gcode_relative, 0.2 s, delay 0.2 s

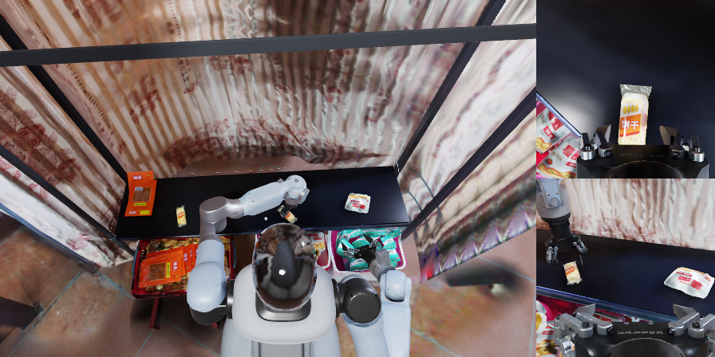R 298 -311 184, 77 26 -58, 31 -95 -2, 103. L 487 -53 31, 4 5 -100, 72 -69 0, 69. Camera -150 21 1424, 52 2 -86, 0 -100 -2

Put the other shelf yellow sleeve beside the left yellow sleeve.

T2 G91 G1 X0.4 Y-0.2 Z-1.9 A0.0 B0.0 C0.0 S54.9
